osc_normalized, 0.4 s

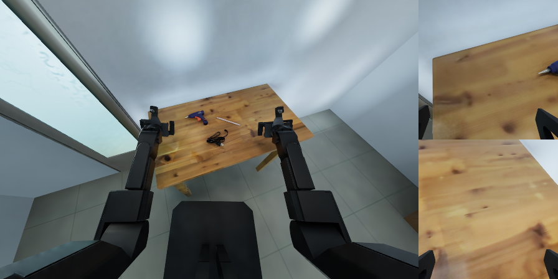R 614 -279 102, 84 -9 -53, 0 -99 16, 99. L 612 271 107, 86 9 -50, 3 -99 -13, 99. Base. Camera 218 25 608, 51 1 -86, 1 -100 0

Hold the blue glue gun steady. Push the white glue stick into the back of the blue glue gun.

[0.000, 0.000, 0.000, 0.000, 0.000, 0.000, -0.99, 0.000, 0.000, 0.000, 0.000, 0.000, 0.000, -0.98, 0.077, -0.101, 0.030]
